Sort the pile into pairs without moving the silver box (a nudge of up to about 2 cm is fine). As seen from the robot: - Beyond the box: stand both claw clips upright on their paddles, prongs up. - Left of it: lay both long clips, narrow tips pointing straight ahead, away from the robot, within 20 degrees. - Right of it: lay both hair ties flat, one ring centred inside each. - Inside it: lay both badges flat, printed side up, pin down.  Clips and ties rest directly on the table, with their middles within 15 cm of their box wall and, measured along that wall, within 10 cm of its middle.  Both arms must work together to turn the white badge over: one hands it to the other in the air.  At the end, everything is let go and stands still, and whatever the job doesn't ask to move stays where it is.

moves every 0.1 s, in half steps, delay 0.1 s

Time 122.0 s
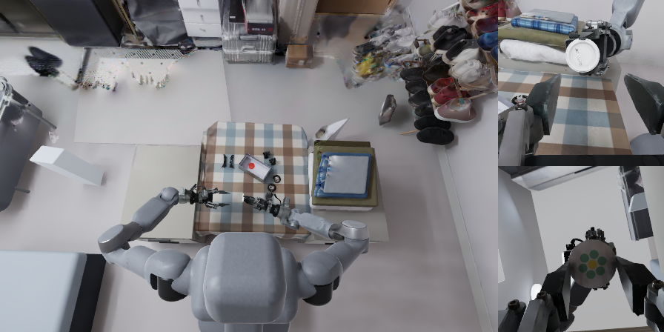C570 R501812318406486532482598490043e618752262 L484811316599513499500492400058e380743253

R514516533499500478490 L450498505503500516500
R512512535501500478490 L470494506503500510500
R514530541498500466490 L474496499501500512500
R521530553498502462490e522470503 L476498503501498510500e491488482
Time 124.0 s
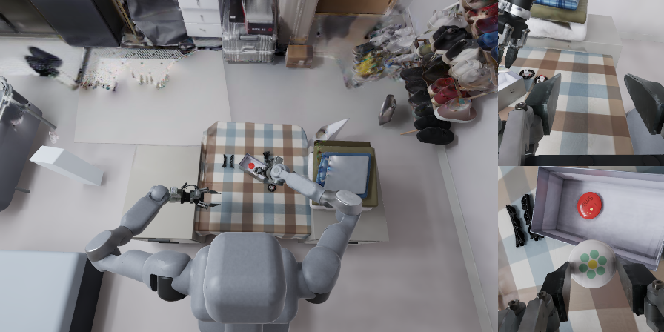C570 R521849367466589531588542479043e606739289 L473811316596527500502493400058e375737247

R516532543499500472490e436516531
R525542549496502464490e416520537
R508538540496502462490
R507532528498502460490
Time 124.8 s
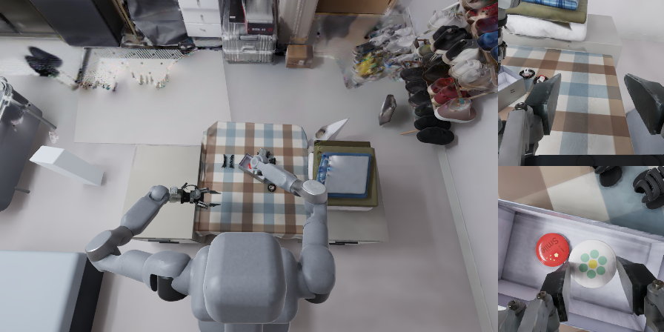C570 R525864379503596529597504477043e577744301 L473811316596527500502493400058e375737247

R502534498
R502528498e479522489 Le504510494
R504524496e487520489 Le504510492
R498522492
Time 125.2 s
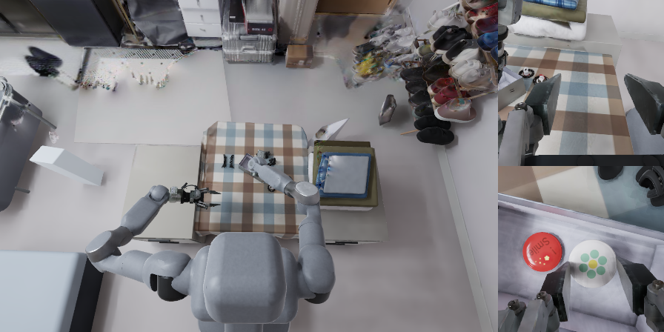C570 R526870379506596528597500477043e570748300 L473811316596527500502493400058e376738247

R498518496
R500518496
R502518496
R502514496
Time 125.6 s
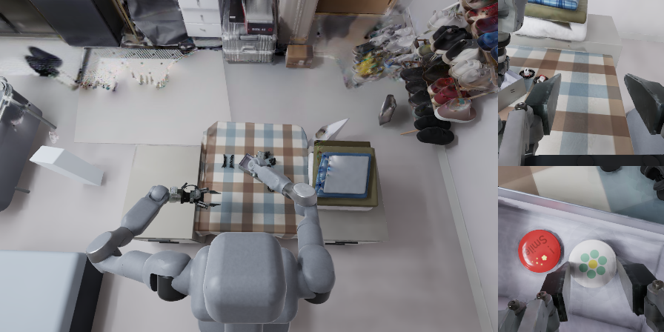C570 R525873379506596528597501476043e568750299 L473811316596527500502493400058e376738246

R500508496500500500514
R500504498500500500511
R500504496500500500509
R502502496
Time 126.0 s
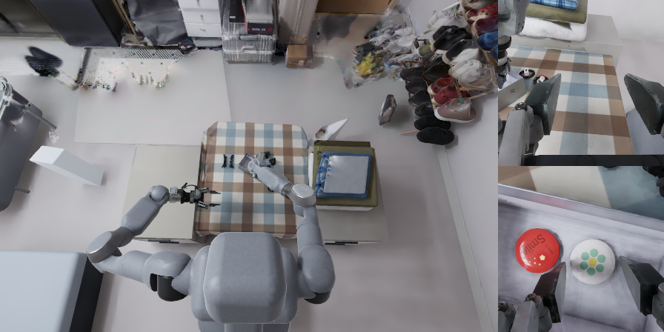C570 R525874379506596528597501476052e567750299 L473811316596527500502493400058e376738246

R500502496
R502502498
hold
R502502498
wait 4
R497476490
R497452484
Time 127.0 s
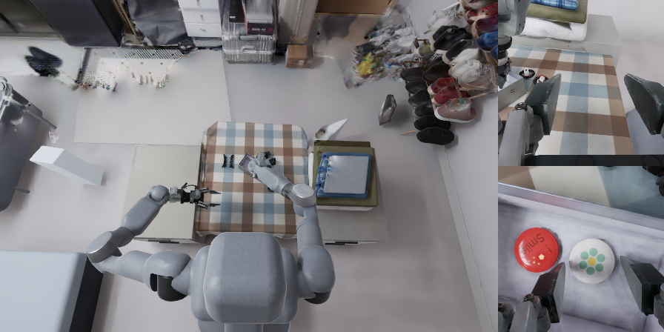C570 R526874378506596528597501476053e569750299 L473811316596527500502493400058e376738246

R491418484502494502500
R489400485506488502500
R508402468512482501500
R527414448514478501500e622474463
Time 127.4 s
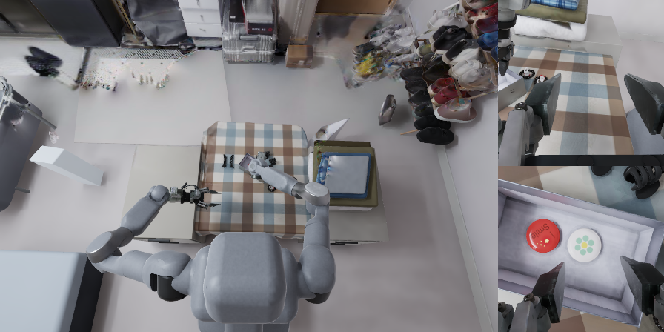C570 R526859374506595531598500481053e583745298 L473811316596527500502493400058e376738246

R546428431512480501500e625478449
R546434423508482504500
R548436423510482501500
R552436425510480499500
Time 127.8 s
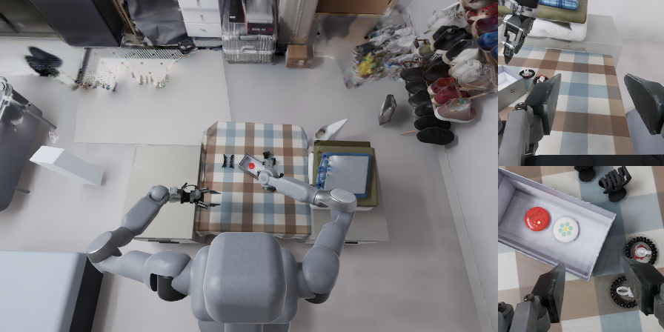C570 R535845362501592539600502494053e605739290 L473811316596527500502493400058e376738246

R541450438508484502500
R530466456506488502500e556478455
R518478469506490502500
R515484473504494502500
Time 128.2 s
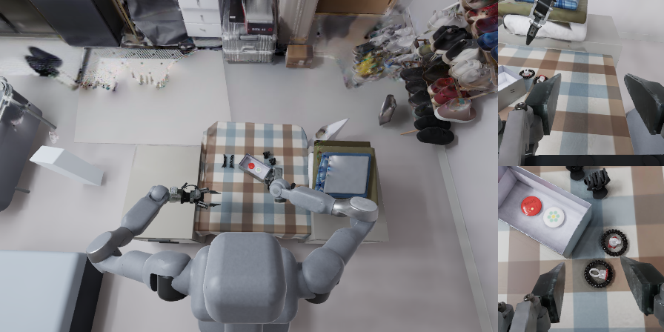C570 R543837352497589545600501505053e620733281 L473811316596527500502493400058e376738246

R513486479502496500500
R509490483502496500500
R505490488
R504500492502494500500
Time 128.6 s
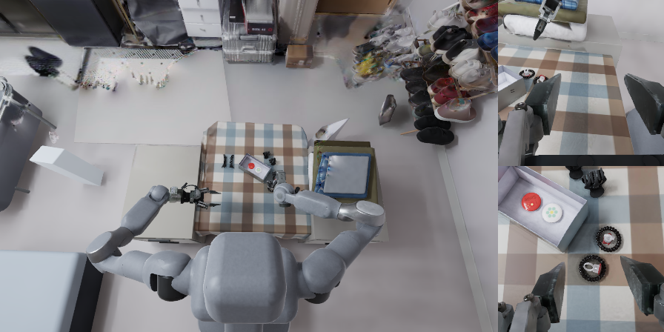C570 R546834348495588546600501508053e624731277 L473811316596527500502493400058e376738246

R502508496504492500500
R504516496504492500500
R506516496504494500500
R506510498
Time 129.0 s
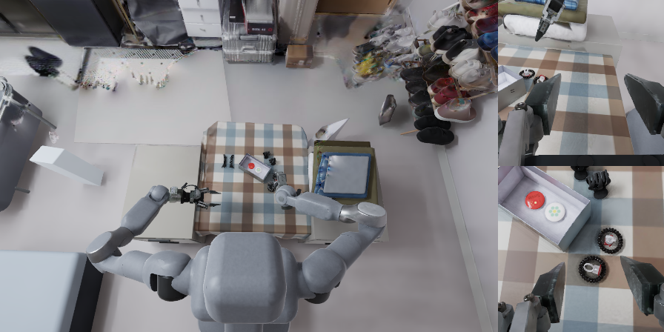C570 R546836348493587549599501513053e625730275 L473811316596527500502493400058e376738246

R504504498
hold
hold
hold
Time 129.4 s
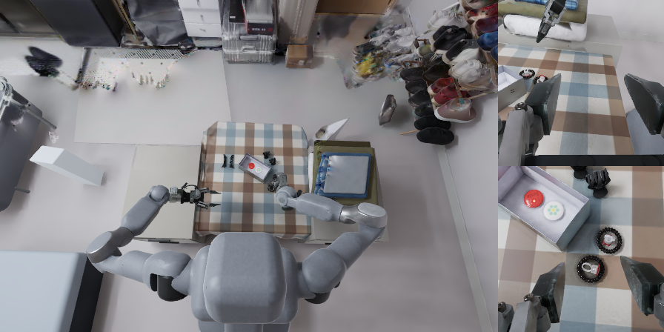C570 R546837347493587549599500514053e625730275 L473811316596527500502493400058e376738246

hold
hold
hold
hold
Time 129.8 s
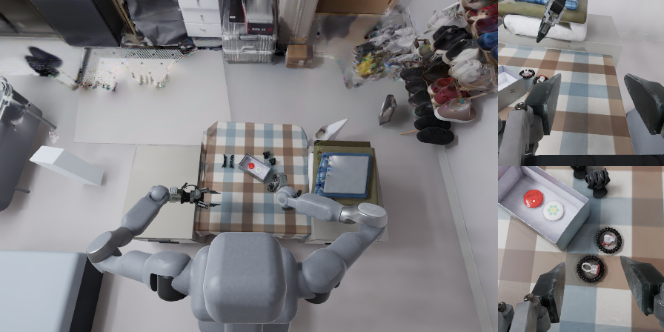C570 R547837347493587549599500514053e625730275 L473811316596527500502493400058e376738246

hold
hold
hold
hold
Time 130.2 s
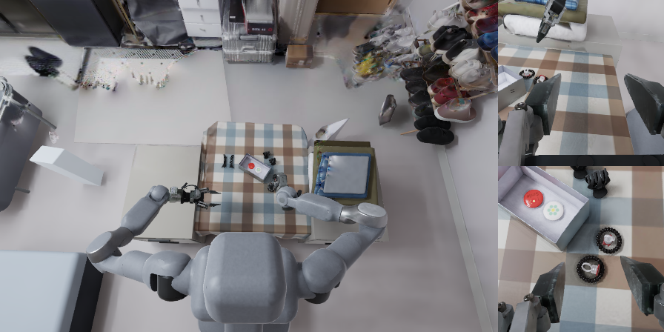C570 R547837347493587549599500514053e625730275 L473811316596527500502493400058e376738246

hold
hold
hold
hold
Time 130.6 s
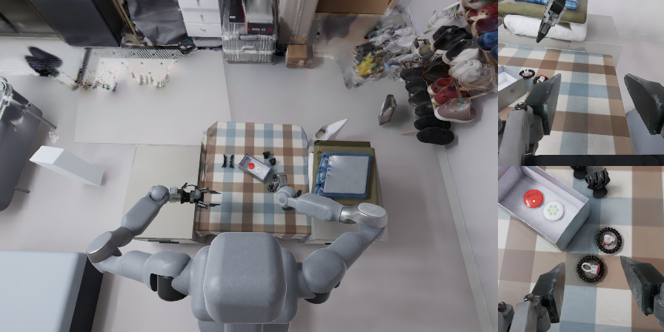C570 R547837347493587549599500514053e625730275 L473811316596527500502493400058e376738246

done
